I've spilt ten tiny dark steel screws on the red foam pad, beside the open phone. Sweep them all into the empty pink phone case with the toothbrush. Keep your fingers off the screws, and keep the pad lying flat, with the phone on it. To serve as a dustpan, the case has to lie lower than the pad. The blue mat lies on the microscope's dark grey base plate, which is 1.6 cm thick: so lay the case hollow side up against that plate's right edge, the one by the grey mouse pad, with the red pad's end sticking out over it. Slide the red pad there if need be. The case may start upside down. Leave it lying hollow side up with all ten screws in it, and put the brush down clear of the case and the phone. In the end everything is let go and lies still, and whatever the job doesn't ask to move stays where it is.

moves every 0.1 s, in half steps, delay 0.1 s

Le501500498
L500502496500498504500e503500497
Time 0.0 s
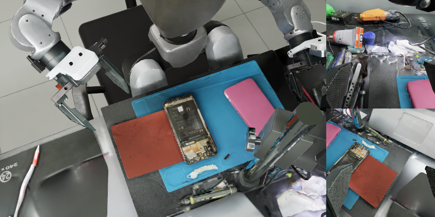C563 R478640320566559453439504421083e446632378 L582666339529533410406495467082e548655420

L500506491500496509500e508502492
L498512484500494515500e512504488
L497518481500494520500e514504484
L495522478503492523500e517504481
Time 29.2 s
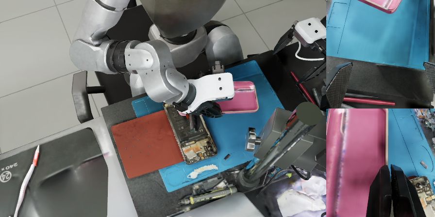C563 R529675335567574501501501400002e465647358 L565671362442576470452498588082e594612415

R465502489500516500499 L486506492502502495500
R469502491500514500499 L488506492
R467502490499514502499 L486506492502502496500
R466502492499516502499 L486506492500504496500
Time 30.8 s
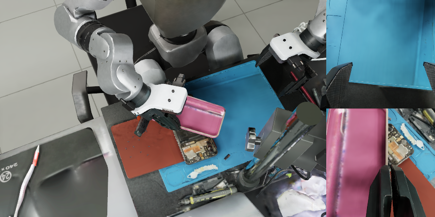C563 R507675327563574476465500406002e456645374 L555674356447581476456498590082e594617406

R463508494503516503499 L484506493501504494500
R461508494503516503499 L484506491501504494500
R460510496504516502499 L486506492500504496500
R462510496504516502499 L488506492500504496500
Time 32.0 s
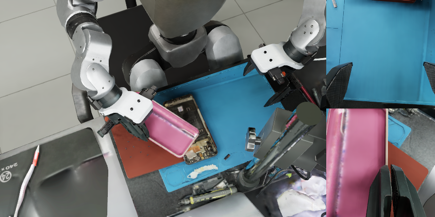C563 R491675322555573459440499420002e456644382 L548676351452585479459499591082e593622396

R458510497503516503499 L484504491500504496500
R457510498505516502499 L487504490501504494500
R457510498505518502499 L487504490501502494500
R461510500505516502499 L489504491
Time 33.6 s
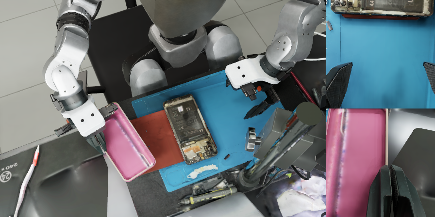C563 R469677315537573443416501446002e458644384 L538678345458590485464498593082e586626382

R459512499503516503499 L488504488500502496500
R459516499505516504499 L486502487500502496500
R457518498505514504499 L484502486499502493500
R457516498503514503499 L486504487499502493500
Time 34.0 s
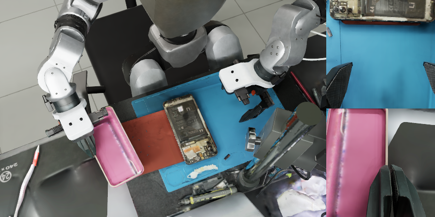C563 R464678313533573440412502453002e458645383 L535679344460591486465498594082e584627379

R457516498503514503499 L486504487501504494500
R467512501502510505499 L491502490
R472514503505506504499 L493500490
R474516504504504506499 L492500492
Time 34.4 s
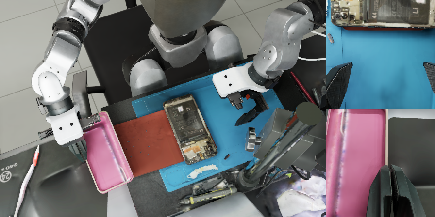C563 R460680312530573438409502458002e458645382 L534680342462591487465498594082e581627376

R472520503505506504499 L491500491
R474520504502506505499 L493500490497502497500
R472518503502506505499 L493500490
R474516504502504505499 L492498492498504495500
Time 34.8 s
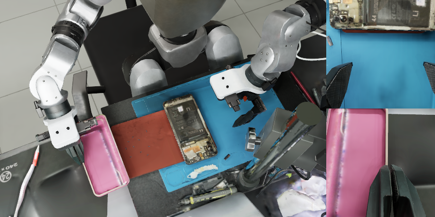C563 R458683311528573438408502460002e458646381 L532680342462592488466498594082e580627375

R476516505504504506499 L494498493
R476514505504504506499 L494498493
R476512505504504506499 L494500493
R480510506502502505499 L494498493
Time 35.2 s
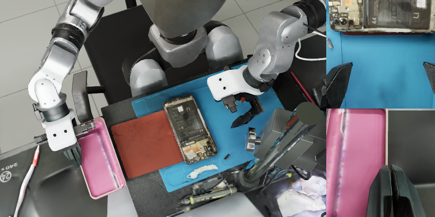C563 R457685311528573438408503462002e459646381 L531680341463592489466498594082e579627374

R478508505502502505499 L496498494
R478508505502502505499 L496498494
R480512506504504506499 L494498493
R481510504504502506499 L492498492499504497500
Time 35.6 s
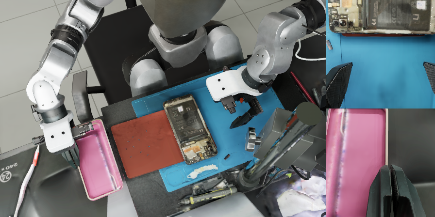C563 R455686311527573437407502463002e459646380 L531680341463592489466498594082e578627373

R479510504504502506499 L494500493
R477512507504502506499 L497500492
R480512506502502505499 L496500494
R480510506502504505499 L494498493
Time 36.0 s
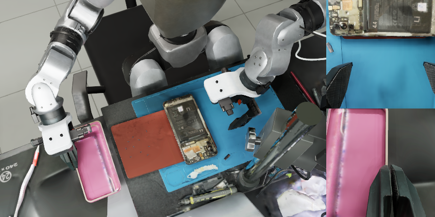C563 R454687310527573437407502463002e459646380 L530680340463593490467497594082e577627372

R480510506502504505499 L495498491497502497500
R480510506504504506499 L497498492
R483508508504502506499 L501500494
R483506508504502506499 L502500495
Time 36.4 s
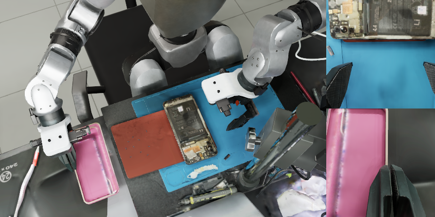C563 R454688310526573437407502464002e459646379 L529680340464593490467497594082e577627372

R485504509504500506499 L500498496
R485504509 L500498496
R485504509 L500498496
R490504509
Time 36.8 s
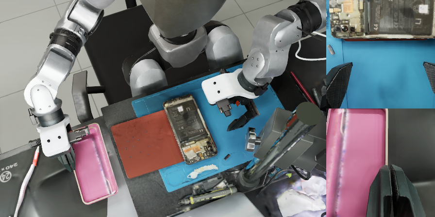C563 R453688310525574437407501464002e459646379 L530680340465593489467498594082e577627371

R493504506
R497502503
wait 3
R502504501
R502506501
R504508502
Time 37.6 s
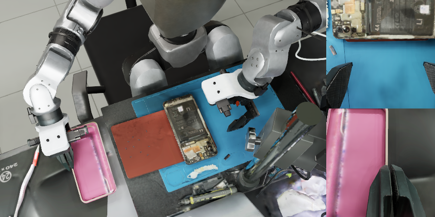C563 R452688310524575438407500464002e458646379 L530680339465593489467499595082e577627371

R505508502
R506508501
R506508501
R506510501
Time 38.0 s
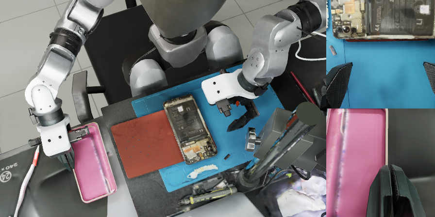C563 R452690311523575438407500464002e459646380 L530680339465593489467499595082e577627371

R507508499
R507508499499502497499
R509508500
R509510500
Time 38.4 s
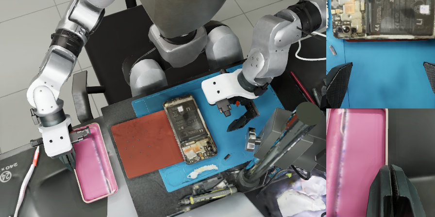C563 R453691311523575438406500465002e459647380 L530680339465593489468499595082e577627371

R507508499
R507506499
R505504498
R505504498
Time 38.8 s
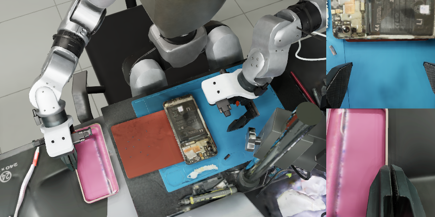C563 R453692311523575438406500465002e460647380 L530680339465593489468499595082e577627371

R505506498
R505504498
R504506500
R503506499
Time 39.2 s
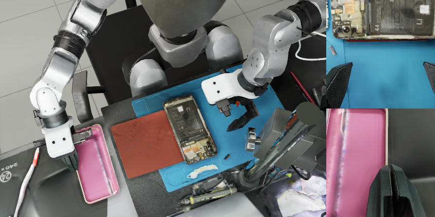C563 R453693311523575438406500465002e460647380 L530680339465593489468499595082e577627371

R503506499
R503504499
R500500500
hold
